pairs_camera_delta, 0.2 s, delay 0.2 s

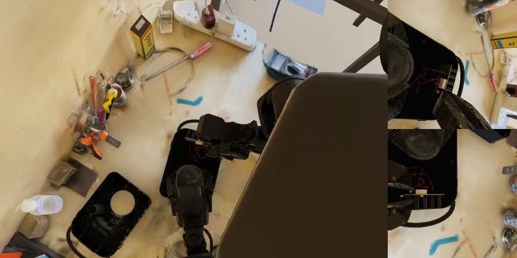R 39 37 935, -44 6 89, 25 -95 18, 16. L -15 116 943, -7 -60 79, 100 -10 2, 59. Camera 995, 0 -19 -98

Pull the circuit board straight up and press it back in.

R: position x=+1 y=+2 z=+10 rotation rx=+0.1 ry=+0.1 rz=-0.1 grip=-16 | L: position x=+0 y=+0 z=+0 rotation rx=+0.0 ry=+0.0 rz=-0.1 grip=-1
